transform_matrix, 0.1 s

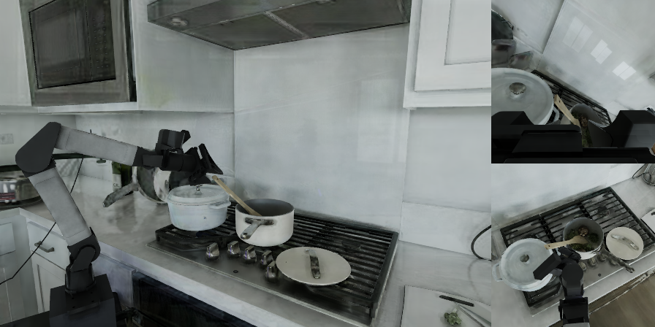R 416 29 262, 93 31 -21, 38 -73 58, 60. Camera -12 -823 461, 54 83 -16, 84 -55 0
matrix: -0.029 0.376 0.926 0.416 0.613 -0.725 0.314 0.029 0.790 0.577 -0.210 0.262; gripper: 0.060

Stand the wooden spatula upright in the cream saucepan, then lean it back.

matrix: -0.218 0.441 0.871 0.443 0.741 -0.506 0.442 0.038 0.636 0.741 -0.216 0.234; gripper: 0.058
